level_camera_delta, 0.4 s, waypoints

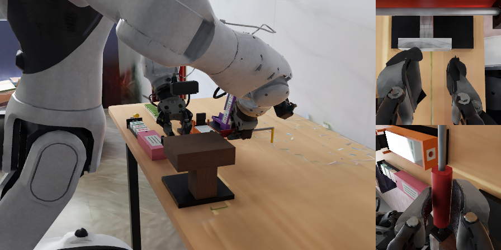R 123 326 944, -13 70 70, 23 71 -67, 19. L -22 346 950, 24 69 -68, -95 1 -32, 23. Camera 442, 0 31 95, 100 0 0

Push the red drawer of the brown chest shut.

R491501498501501501496 L500500500500500500501
